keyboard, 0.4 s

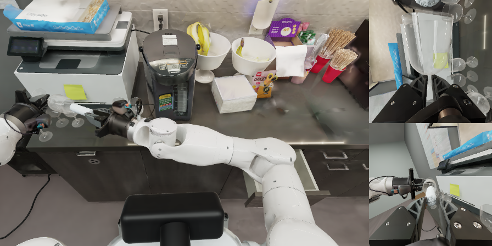R -283 508 428, -92 6 39, 39 31 87, 14. L -450 516 492, 5 32 95, -7 95 -31, 7. Camera 756, 3 79 62, 100 -4 0

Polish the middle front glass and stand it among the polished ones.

R> i4 l2 x14 L> d4 f1 s2 x7
